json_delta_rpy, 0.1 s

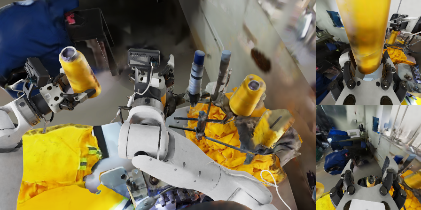R 608 -73 515, 95 -31 -3, -31 -95 0, 87. L 607 122 471, 42 -91 -1, -91 -42 0, 73. Camera 167 18 1061, 48 -11 -87, -22 -98 0

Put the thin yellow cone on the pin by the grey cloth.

{"right": {"position": {"x": 3.8, "y": -4.5, "z": -12.4}, "rotation": {"roll": -0.1, "pitch": -0.1, "yaw": -2.4}}, "left": {"position": {"x": -0.1, "y": 0.1, "z": -0.5}, "grip": 0.27}}
